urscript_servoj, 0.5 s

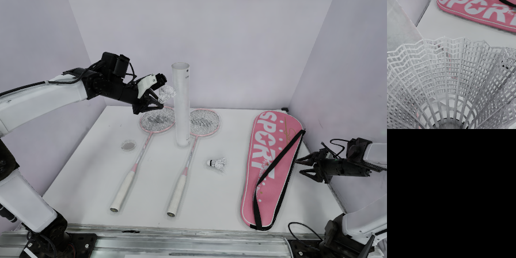R joints -29 84 38 -29 -47 20, 282 -413 75, 50 56 -66, 44 49 75, 45. L joints -27 93 88 -35 27 39, 375 134 290, 41 -71 -57, -91 -32 -26, 22. Camera -177 1 658, 75 1 -66, 3 -100 1
servoj([-0.5030, 1.4628, 0.6592, -0.5120, -0.8214, 0.3423]) # right
rq_move(131) # right
servoj([-0.4740, 1.6169, 1.5326, -0.6133, 0.4758, 0.6782]) # left
rq_move(194) # left

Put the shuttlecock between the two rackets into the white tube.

rq_move(132) # right
servoj([-0.5587, 1.5427, 1.5329, -0.2831, 0.2473, 0.2017]) # left
rq_move(199) # left
